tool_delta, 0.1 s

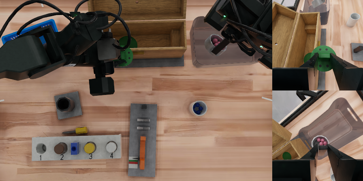R 230 681 204, -4 96 28, 82 19 -53, 16. L -40 713 162, 67 73 13, 9 10 -99, 22. Camera 858, 0 99 11, 100 0 0

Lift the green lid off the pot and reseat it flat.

R503500512492497516484 L500500500500500500478
